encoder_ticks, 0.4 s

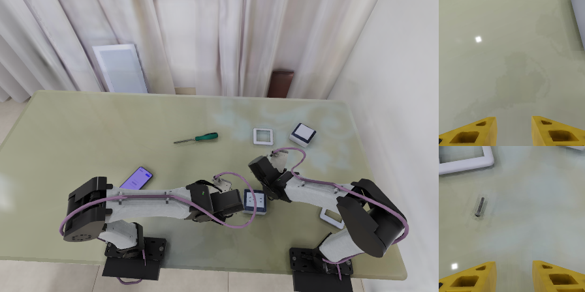R joints 44 89 41 -13 40 45, 304 -166 69, 71 -22 -67, -24 -97 6, 25. L joints -74 85 56 -49 -18 -54, 129 48 96, 35 -10 -93, -31 -95 -1, 23. Camera -128 18 895, 54 4 -84, 7 -100 0
2548,3064,2510,1905,2509,2563,25,1211,3013,2686,1488,1846,1436,23

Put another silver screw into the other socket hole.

2534,3261,2671,1921,2566,2656,24,1186,2997,2568,1814,1752,1598,24
